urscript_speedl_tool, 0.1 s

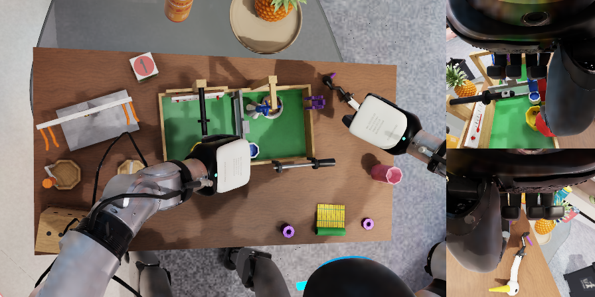R 440 771 18, 14 95 29, 90 0 -44, 13, tips -30 -83 201, -27 -112 212, -11 -72 124, 12 -75 124, 33 -86 130. L 98 726 -70, -6 100 -1, 100 6 5, 23, tips 3 82 198, 4 123 206, 10 76 122, 32 81 120, 54 87 122. Camera 1016, 18 98 -5, 98 -18 0

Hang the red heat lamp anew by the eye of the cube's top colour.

speedl(in_tool([0.000, 0.000, 0.000, 0.00, 0.00, 0.00]), a=5) # right
rq_move(255) # right
set_thumb([0.000, 0.000, 0.000]) # right
set_index([0.000, 0.000, 0.000]) # right
set_middle([0.000, 0.000, 0.000]) # right
set_ring([0.000, 0.000, 0.000]) # right
set_little([0.000, 0.000, 0.000]) # right
speedl(in_tool([0.026, -0.010, 0.016, -0.03, 0.03, -0.04]), a=5) # left
rq_move(255) # left
set_thumb([0.000, 0.000, 0.000]) # left
set_index([0.000, 0.000, 0.000]) # left
set_middle([0.000, 0.000, 0.000]) # left
set_ring([0.000, 0.000, 0.000]) # left
set_little([0.000, 0.000, 0.000]) # left
